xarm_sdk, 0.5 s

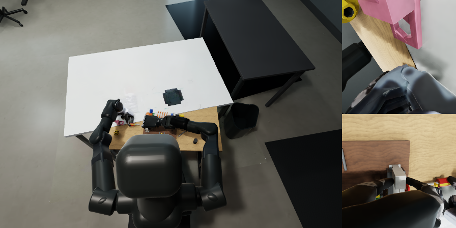R 439 93 60, -1 23 -97, 7 97 23, 16, tips -22 109 163, -23 146 180, -27 98 112, -46 102 113, -63 103 107. L 487 211 19, -74 -43 -52, 66 -29 -69, 21, tips 47 112 158, 49 157 162, 42 111 103, 62 113 95, 77 117 89. Camera -27 -37 1125, 47 -3 -88, -4 -100 2
right.set_servo_cartesian([438.9, 92.8, 59.8, 166.8, -1.4, 176.2])
right.set_gripper_position(189)
right.move_thumb(-22.1, 108.7, 162.7)
right.move_index(-23.3, 146.0, 179.7)
right.move_middle(-27.0, 97.6, 111.9)
right.move_ring(-46.4, 102.4, 113.5)
right.move_little(-63.5, 102.8, 107.1)
left.set_servo_cartesian([487.2, 211.2, 18.5, -126.6, 30.2, 99.9])
left.set_gripper_position(240)
left.move_thumb(47.3, 111.5, 157.6)
left.move_index(49.2, 157.1, 161.6)
left.move_middle(42.0, 110.9, 102.5)
left.move_ring(61.7, 112.8, 95.1)
left.move_little(77.4, 117.1, 89.0)

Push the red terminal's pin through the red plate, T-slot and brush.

right.set_servo_cartesian([441.1, 91.8, 59.9, 167.0, -1.0, 175.8])
right.set_gripper_position(0)
right.move_thumb(-22.1, 108.3, 162.9)
right.move_index(-23.3, 145.7, 179.6)
left.set_servo_cartesian([492.9, 179.7, 26.7, -127.8, 30.2, 98.8])
left.set_gripper_position(0)
left.move_thumb(47.3, 111.3, 157.6)
left.move_ring(61.6, 112.9, 95.0)
